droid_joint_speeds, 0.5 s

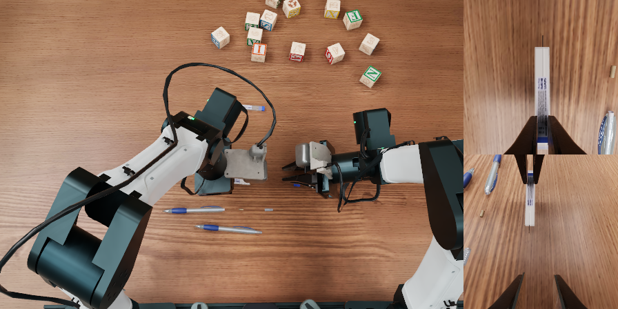R joints 8 112 40 0 -62 -71, 277 -66 29, 3 89 -46, 100 -2 1, 22. L joints -30 104 60 -41 11 60, 268 63 34, -1 -22 -98, -100 0 1, 10. Camera 30 54 898, 32 -1 -95, -1 -100 0

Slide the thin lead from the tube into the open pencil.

[0.06, 0.03, -0.07, 0.26, -0.02, 0.17, 0.76, 0.00, -0.01, -0.02, 0.01, 0.00, 0.00, 0.92]
